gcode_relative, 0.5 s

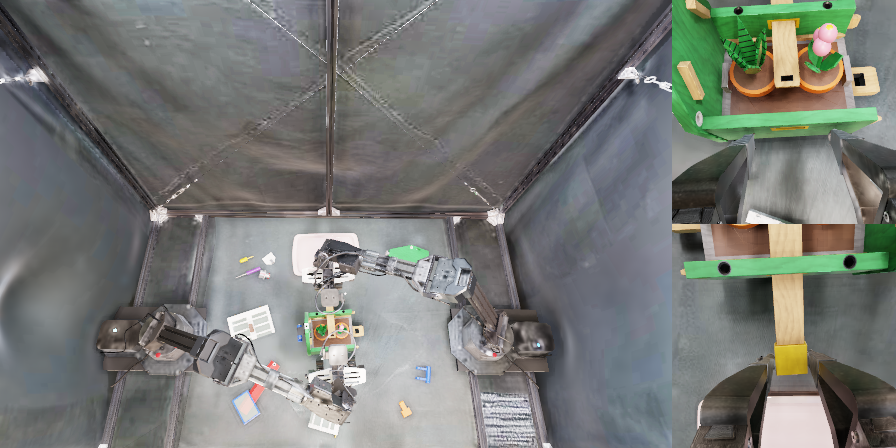R 138 3 68, -23 -2 -97, -5 100 0, 25. L -51 -16 62, 70 6 -71, 8 -100 0, 59. Camera -208 8 1243, 44 -2 -90, 0 -100 3

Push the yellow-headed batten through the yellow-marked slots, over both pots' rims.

T1 G91 G1 X-13.6 Y-1.7 Z-0.2 A0.0 B0.0 C0.0 S0.0
T2 G91 G1 X0.0 Y0.0 Z0.0 A0.0 B0.0 C0.0 S59.7
